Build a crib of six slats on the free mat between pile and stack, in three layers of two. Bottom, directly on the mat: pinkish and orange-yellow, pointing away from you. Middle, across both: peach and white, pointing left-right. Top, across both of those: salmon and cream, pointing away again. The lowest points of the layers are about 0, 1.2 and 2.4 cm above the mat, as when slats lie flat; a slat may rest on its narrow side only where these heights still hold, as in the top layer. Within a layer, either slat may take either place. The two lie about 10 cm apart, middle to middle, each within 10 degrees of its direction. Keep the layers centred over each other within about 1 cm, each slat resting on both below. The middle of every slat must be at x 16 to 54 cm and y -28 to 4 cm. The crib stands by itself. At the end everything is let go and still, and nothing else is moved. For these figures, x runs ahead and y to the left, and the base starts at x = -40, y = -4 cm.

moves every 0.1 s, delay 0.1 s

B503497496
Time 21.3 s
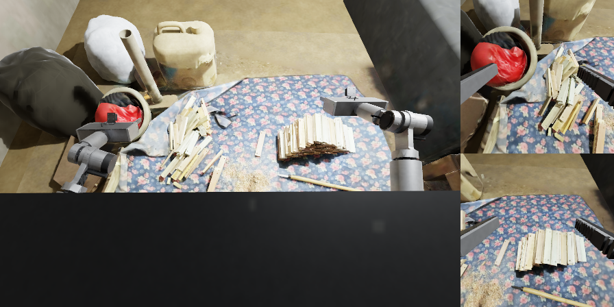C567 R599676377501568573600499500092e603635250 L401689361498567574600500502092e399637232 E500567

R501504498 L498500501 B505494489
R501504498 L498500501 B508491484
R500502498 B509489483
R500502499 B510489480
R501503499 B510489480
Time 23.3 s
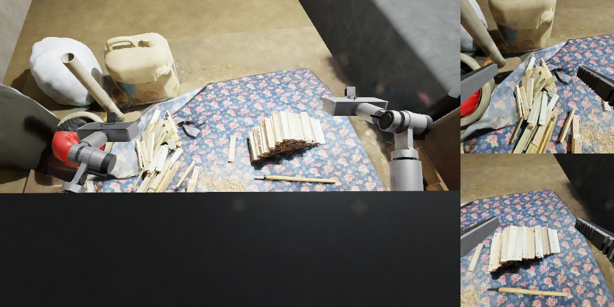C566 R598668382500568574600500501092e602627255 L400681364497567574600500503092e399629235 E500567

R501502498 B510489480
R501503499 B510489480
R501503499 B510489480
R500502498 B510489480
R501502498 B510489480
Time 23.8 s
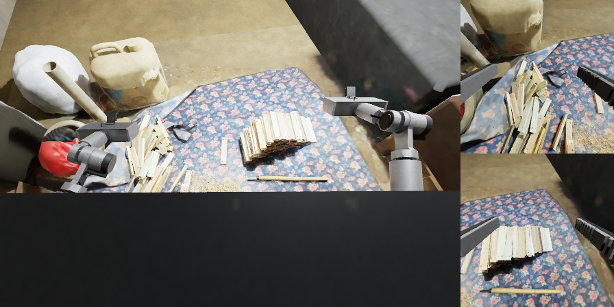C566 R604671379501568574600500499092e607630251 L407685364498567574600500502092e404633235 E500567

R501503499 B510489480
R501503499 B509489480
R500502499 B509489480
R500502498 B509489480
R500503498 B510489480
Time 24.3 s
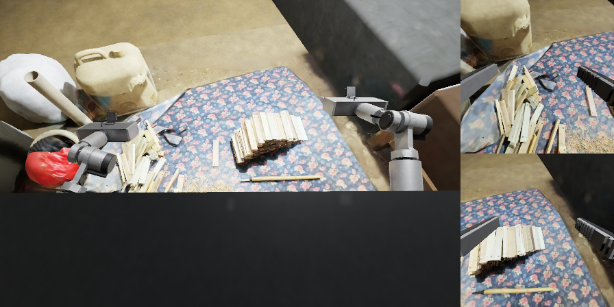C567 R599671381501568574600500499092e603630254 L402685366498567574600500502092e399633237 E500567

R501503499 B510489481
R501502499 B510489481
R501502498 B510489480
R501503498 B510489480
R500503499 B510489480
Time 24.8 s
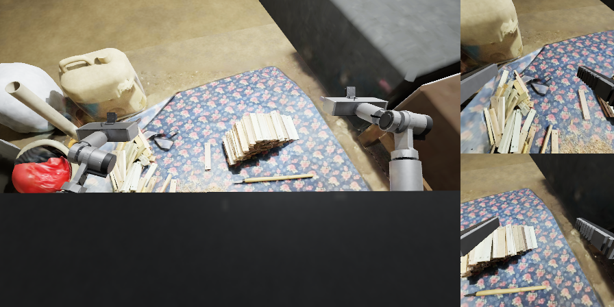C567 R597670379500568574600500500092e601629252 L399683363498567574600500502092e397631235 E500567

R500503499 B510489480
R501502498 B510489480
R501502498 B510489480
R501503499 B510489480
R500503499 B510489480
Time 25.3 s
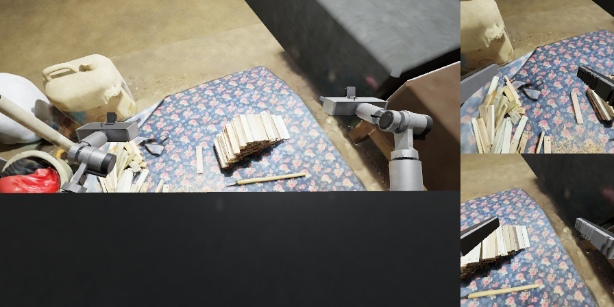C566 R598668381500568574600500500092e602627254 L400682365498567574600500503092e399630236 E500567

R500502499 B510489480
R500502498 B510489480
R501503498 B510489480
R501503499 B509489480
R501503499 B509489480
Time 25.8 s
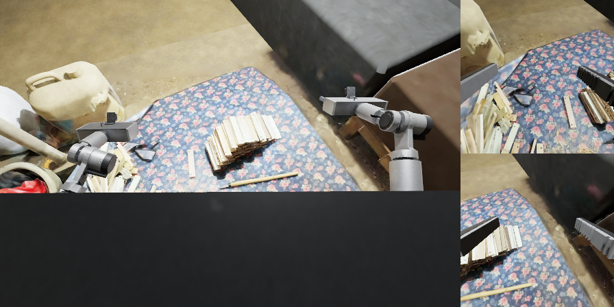C567 R600668377501568574600500500092e604627250 L402681361498567574600500502092e400629232 E500567

R500502498 B509489480
R500502498 B510489480
R501503499 B510489480
R501503499 B508492486
R501502499 B505495491
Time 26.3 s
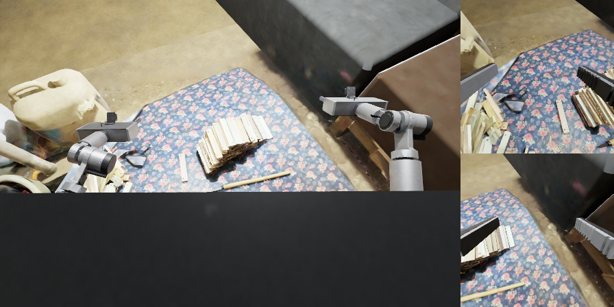C567 R599669380501568574600500500092e603628253 L402683364498567574600500502092e399631235 E500567

R501502498
R500502498
R500502499
R500502499
hold
L505502501499500499500e500500503
L517506501495499496500e500500511
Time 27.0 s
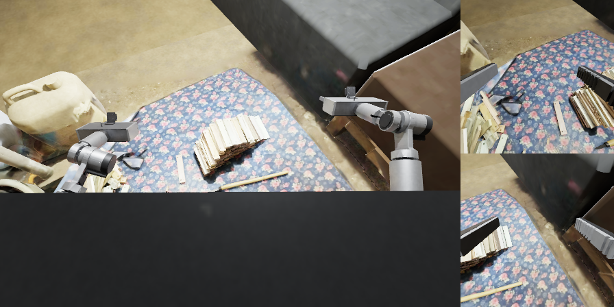C566 R599668382501568574600500500092e603627255 L402682367498567574600500502092e399629239 E500567

L531511500490499493500e499499521
L542514499487499491500e499498530
L547514494484498492500e499496536
L545512488481497494500e499493541
L538509484480497498500e500490543
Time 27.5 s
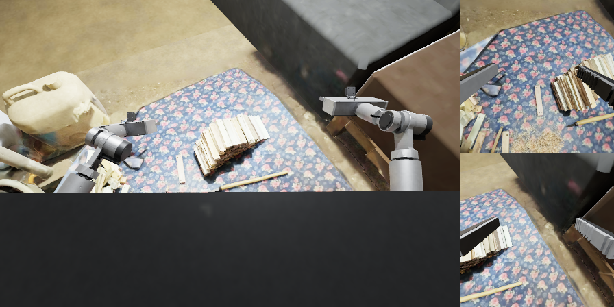C566 R599668382501568574600500500092e603627255 L421689364506582557599488508092e399628252 E500567

L528505481481497502500e500489541
L516500480484496505500e500488536
L506497482487496506500e499488530
L500496486490497506500e499490524
L498497492494498504500e500493515
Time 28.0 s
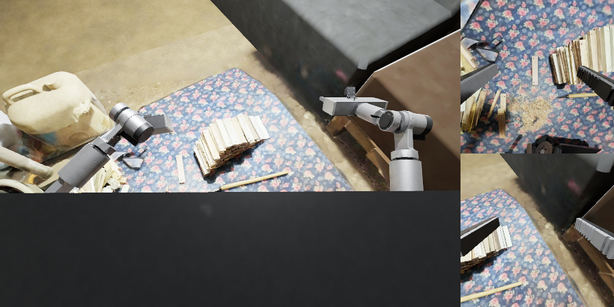C566 R599668382501568574600500500092e603627255 L431691354498596529598497518092e399623270 E500567

L500498498e501497506
hold
hold
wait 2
R501507500e500507500 L499507500e500507500
R500514500e500514500 L500514500e500514500
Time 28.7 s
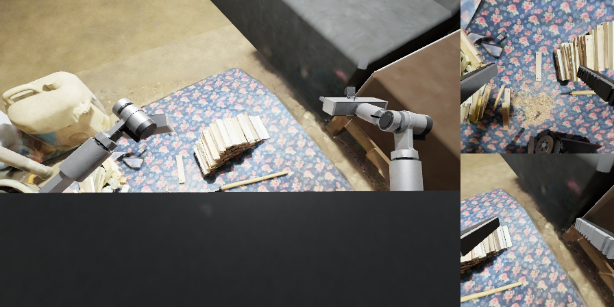C566 R599668382501568574600499500092e603628255 L431690353495596526598500519092e399622273 E500567

R500518500e500518500 L500518499e500518500
R500518500e500518500 L500518500e500518500
R500518500e500518500 L500518500e500518500
R500518500e500518500 L500518500e500518500
R500518500e500518500 L500518500e500518500
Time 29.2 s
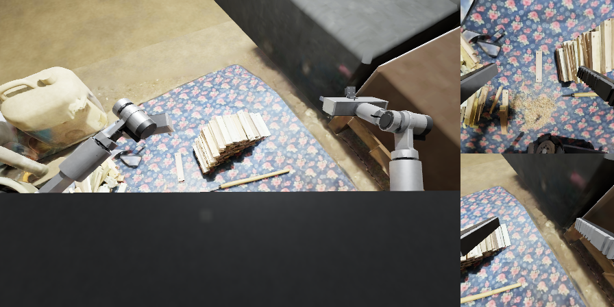C566 R598666379500568574600499500092e602625252 L429688349495596526598500519092e397619269 E500567

R500518500e500518500 L500518500e500518500
R500518500e500518500 L500518500e500518500
R500518500e500518500 L500518500e500518500
R500517500e500518500 L500518499e500518500
R500518500e500518500 L500518500e500518500
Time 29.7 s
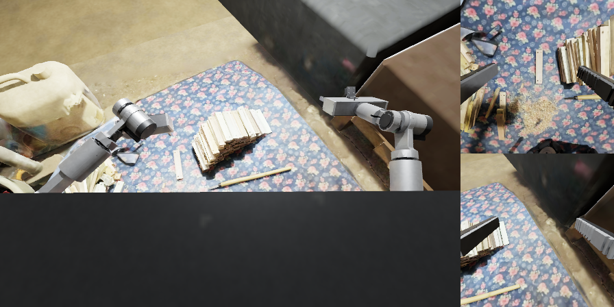C567 R595670379500568574600499500092e599629252 L427692348495596526598500519092e395623269 E500567

R500518500e500518500 L500519500e500518500
R500518500e500518500 L500518500e500518500
R500518500e500518500 L500518500e500518500
R500518500e500518500 L500518500e500518500
R500518500e500518500 L500518500e500518500
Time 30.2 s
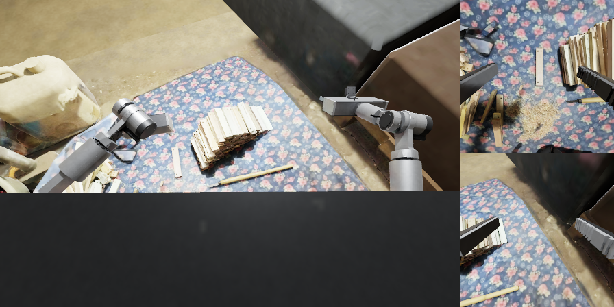C567 R601669381501568574600499500092e604628254 L432692351495596526598500519092e400623272 E500567

R500518500e500518500 L500518500e500518500
R500518500e500518500 L500518500e500518500
R500518500e500518500 L500518500e500518500
R500518501e500518500 L500518500e500518500
R500518500e500518500 L500518500e500518500
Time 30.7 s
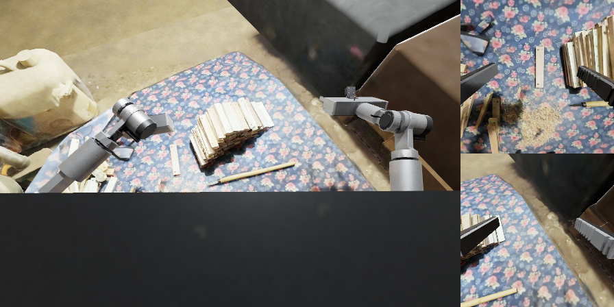C567 R600671381501568574600499499092e603630253 L432693351495596526598500519092e399624272 E500567

R500518500e500518500 L500518500e500518500
R500518500e500518500 L500518500e500518500
R500518500e500518500 L500518500e500518500
R500518500e500518500 L500518500e500518500
R500518500e500518500 L500518500e500518500
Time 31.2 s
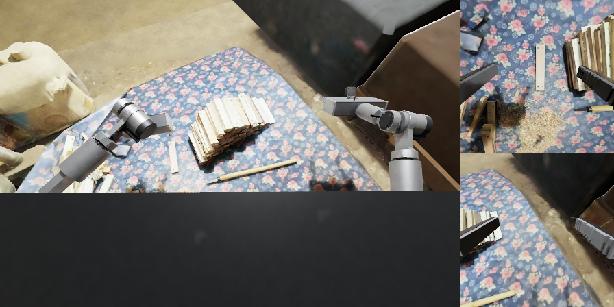C567 R599671380501568574600499500092e603630253 L431693350495596526598500519092e399624271 E500567

R500518500e500518500 L500518500e500518500
R500518500e500518500 L500518500e500518500
R500518500e500517500 L500518500e500518500
R500518500e500517500 L500518500e500517500
R500518500e500518500 L500518500e500518500
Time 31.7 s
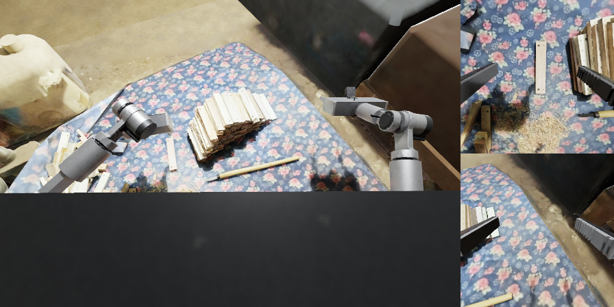C567 R598671382501568573600499499092e601630255 L429693353495596526598500519092e397625273 E500567

R500518500e500518500 L500518500e500518500
R500518500e500518500 L500518500e500518500
R500518500e500518500 L500518500e500518500
R500518500e500518500 L500518500e500518500
R500518500e500518500 L500518500e500518500
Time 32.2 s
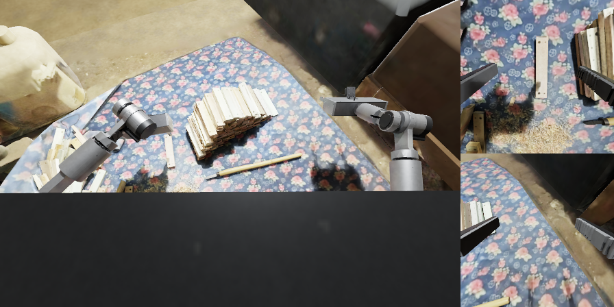C568 R600672376501568573600499499092e602630249 L431694347495596526598500518092e398625268 E500567

R500517500e500518500 L500518500e500518500
R500518500e500518500 L500518500e500518500
R500518500e500518500 L500518500e500518500
R500512500e500512500 L500512500e500512500
R499506500e500506500 L500506500e500506500
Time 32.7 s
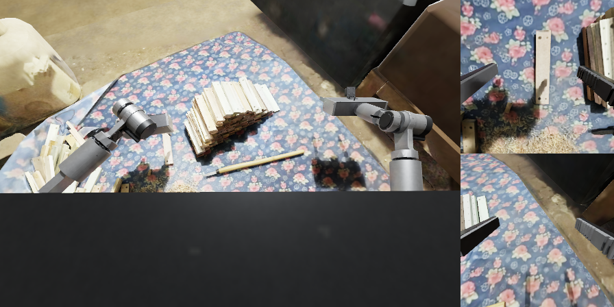C567 R597670382500568573600499500092e601628255 L429692351495597526598500519092e397623272 E500567

R500503500e500503500 L500503500e500503500
R500503500e500504500 L500503500e500504500
R500502500e500505500 L500502500e500505501
R500502500e501506501 L500502500e499506501
R500504500e500505500 L500504500e499505501
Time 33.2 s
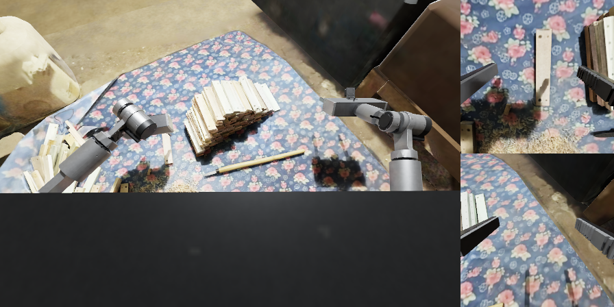C567 R597671381500568573600499500092e601628255 L429692351495596526598500519092e397623272 E500567

R500503500e500504500 L500503500e500503500
R500503500e500504500 L500503500e500504500
R500503500e500505500 L500503500e500505501
R500503500e500506501 L500503500e499506501
R500503500e500505500 L500503500e500505501
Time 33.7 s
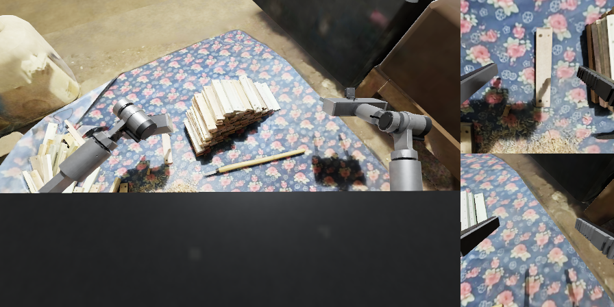C567 R599671379501568573600499499092e602628252 L430692350495596526598500519092e398623270 E500567

R500503500e501504500 L500502500e500504500
R500503500e501505500 L500503500e500504501
R500502500e500506501 L500503500e499505501
R500503500e500505500 L500503500e500504500
R500503500e500503500 L500503500e500503500
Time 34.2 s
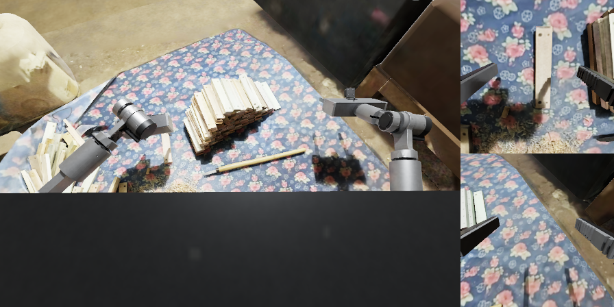C567 R598670379501568573600500500092e602628252 L430691350495596526598500519092e398622270 E500567

R500503500e500504500 L500503500e500504500
R500503500e500505500 L500503500e500505501
Re500505501 L500502500e499505501
Re500503500 Le499503500
Re500501500 Le500501500
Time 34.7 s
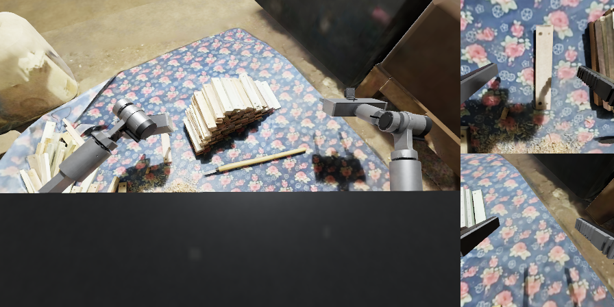C567 R595670379500568573600500500092e599628253 L427692349495596526598500519092e395622270 E500567

Re500501500 Le500501500
Re500501500 Le500501500
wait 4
L502506500500500500487
L504511500500499500487
L508524499500498500465
L511534499500498500470
L507533499500499500480
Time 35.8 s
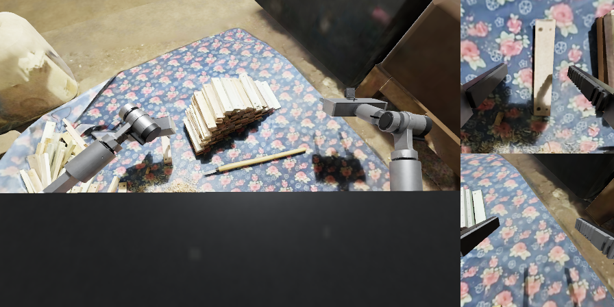C567 R595670379500568573600500500092e599628253 L428699349494597525598500522063e397623269 E500567

L502527500500500500493
L500518500
L501511500
L501505500500500500460
L500501500500500500460
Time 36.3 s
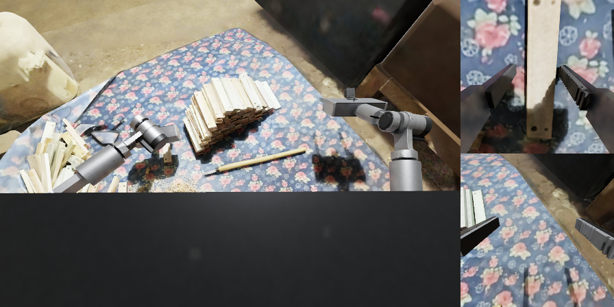C567 R595670379500568573600500500092e599628253 L429709349494597525598501522045e399623269 E500567

L500500501500500500460
L499501500500500500470
L500500500500500500470
L500500500500500500470
L500493500
L500485500
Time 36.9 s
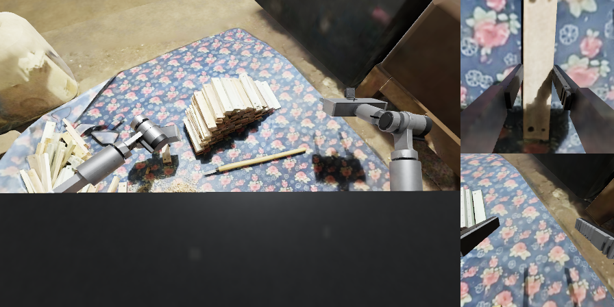C567 R595670379500568573600500500092e599628253 L429709349494597525598500522030e400623269 E500567

L500482500
L500482500
L499490500
L499498500
hold
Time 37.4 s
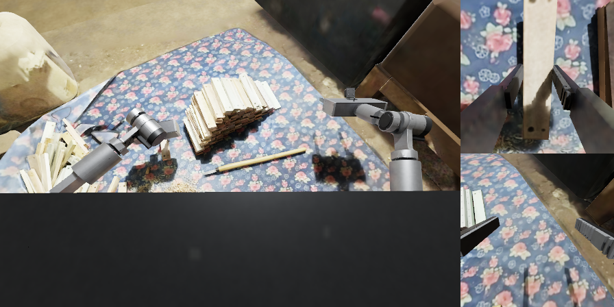C567 R595670379500568573600500500092e599628253 L430701349495596526598499522030e399623269 E500567

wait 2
L495500502500497500490
L491500505500493500490
L483503509500487500490
L477506511500482500490
L484511508500488500490
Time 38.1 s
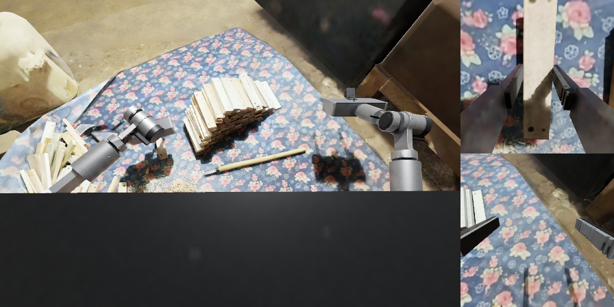C567 R595670379500568573600500500092e599628253 L423703351490597524593501536030e399622270 E500567

L494516504500496500490
L498514502
L500510501
L500507501
L500506500
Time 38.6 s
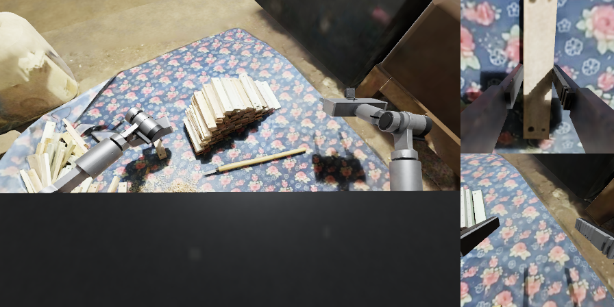C567 R595670379500568573600500500092e599628253 L420709353488597523591501542030e401622272 E500567

L500503500
hold
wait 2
L501501501501500500514
L501501501501500500514
L500500500500500500511
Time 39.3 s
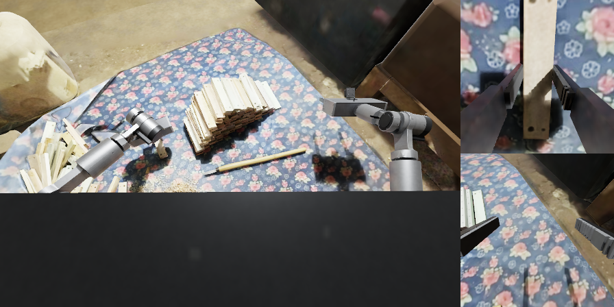C567 R595670379500568573600500500092e599628253 L420709354488596524590500543037e401622272 E500567

hold
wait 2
L500494500
L500488500
L500477499500503500500
L499468497500507500500
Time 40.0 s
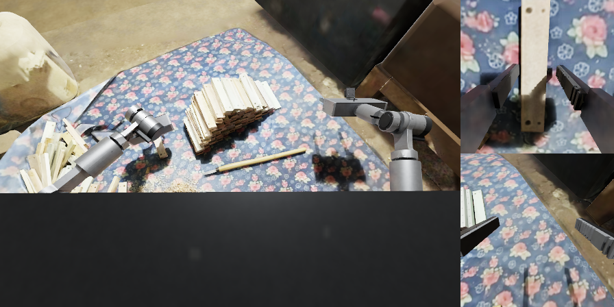C567 R595670379500568573600500500092e599628253 L421705354489596525591499542043e400622271 E500567

L490474485500510500500
L482483472500510500500
L473493458499511501495
L469497451499512500495
L467499447499513500500
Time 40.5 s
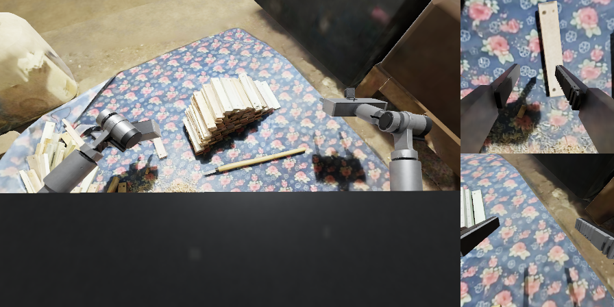C567 R595670379500568573600500500092e599628253 L414694341494596527597499524040e385624259 E500567

L467498448500513501500
L467498448500512501500
L467498448499513500500
L467498447499513500494
L468497447499513500494
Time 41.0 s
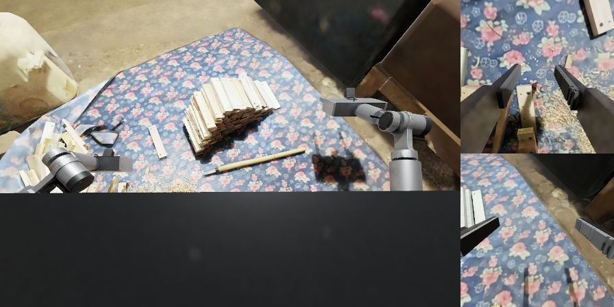C567 R595670380500568573600500500092e599628253 L397692314500596527600500500037e361619234 E500567

L471498452499512501500
L474498457499510501500
L482499470499507500500
L489500480500504500500
L495501491
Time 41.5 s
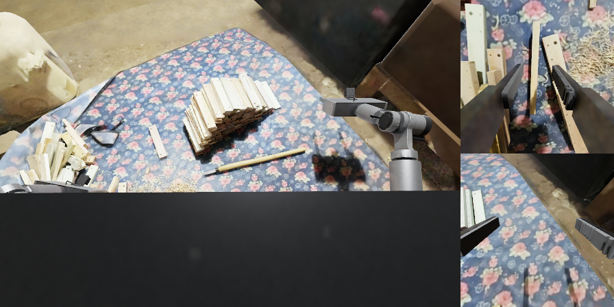C567 R595670380500568573600500500092e599628253 L385690294505597525598500482033e344603216 E500567

L498501496
hold
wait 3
L499509502500501500500
L498517504
L499527503
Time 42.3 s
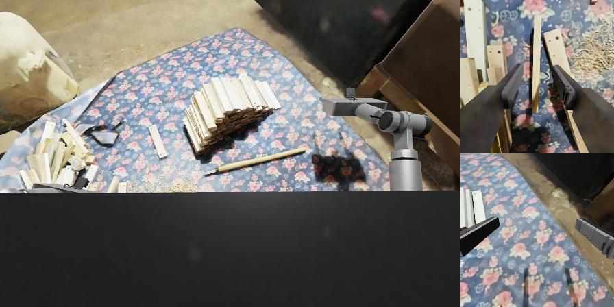C567 R595670380500568573600500500092e599628253 L383693293505597526598501480033e344602214 E500567

L500535501
L501527501
L501515501
L500506501500501500466
L500502500500501500466
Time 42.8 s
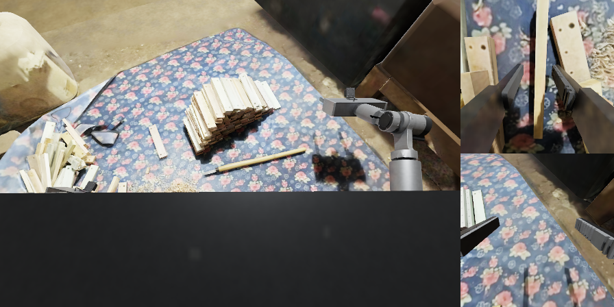C567 R595670380500568573600500500092e599628253 L383705293504597525598501480028e347606215 E500567

L500500500500500500477
L500500500500500500488
L500501500500500500489
L500501500500500500489
L500492500
L500484500
